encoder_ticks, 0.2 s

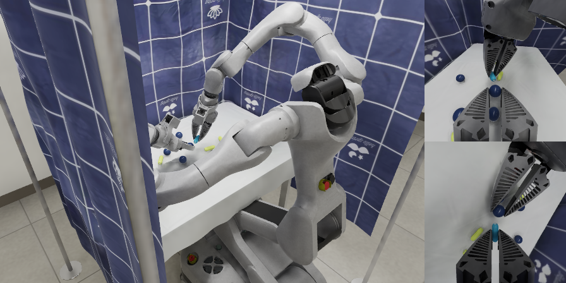R joints 57 -11 -130 -109 57 -36 30, 508 27 79, 27 9 -96, 81 51 28, 16. L joints 43 68 31 -111 -38 29 -58, 486 94 72, 14 -76 -64, -98 -18 -1, 32. Camera -465 763 889, 63 -53 -56, -65 -76 0
2694,1920,574,809,2696,1634,2394,16,2535,2821,2401,781,1614,2382,1388,32

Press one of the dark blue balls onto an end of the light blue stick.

2691,1916,578,804,2706,1624,2384,0,2538,2828,2398,765,1608,2390,1391,22
